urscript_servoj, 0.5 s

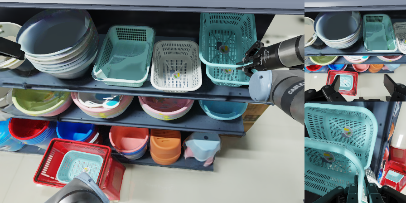R joints -85 -97 -119 -25 113 96, 580 -283 193, 42 43 -80, -89 3 -46, 14. L joints -44 -53 -110 -85 69 42, 378 363 427, 50 1 -86, -1 -100 -2, 87. Camera 74 -18 744, 52 7 -85, 8 -100 -4
servoj([-1.4836, -1.6886, -2.0694, -0.4295, 1.9751, 1.6783]) # right
rq_move(213) # right
servoj([-0.7708, -0.9204, -1.9113, -1.4859, 1.2085, 0.7355]) # left
rq_move(1) # left

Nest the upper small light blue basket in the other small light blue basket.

servoj([-1.5846, -1.8592, -2.0020, -0.5213, 2.0151, 1.6044]) # right
rq_move(255) # right
